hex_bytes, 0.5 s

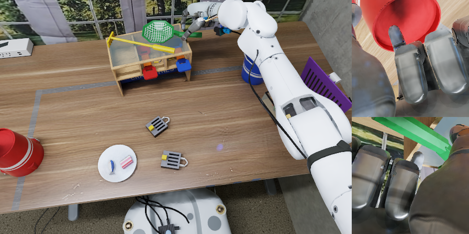R 29 582 652, -29 96 1, 0 1 -100, 41, tips -60 -136 234, -56 -187 236, -23 -143 136, -2 -144 133, 17 -150 125. L -538 602 179, -18 98 -2, -9 1 100, 35, tips -79 141 220, -80 186 221, -45 148 126, -24 151 123, -4 157 116. Camera 772, 0 89 47, 100 1 0

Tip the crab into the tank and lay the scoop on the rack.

7B27FB7148047FF8008958008008008008008008008008008008008008008008007F780783A800800800A51800800800800800800800800800800800800800800800
